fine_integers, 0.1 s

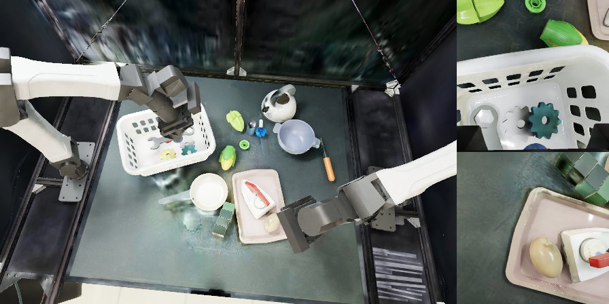R -107 -204 90, -8 43 -90, 87 47 14, 50. L 118 169 95, -3 -45 -89, -97 -21 14, 28. Camera -259 -10 832, 41 2 -91, 9 -100 2
-10715,-20441,9035,-14077,-24304,-4885,4991,11782,16851,9452,21548,-16719,3703,2781

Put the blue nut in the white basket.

-10700,-20462,9022,-14084,-24317,-4878,5040,10572,18472,4639,21880,-17173,3395,0
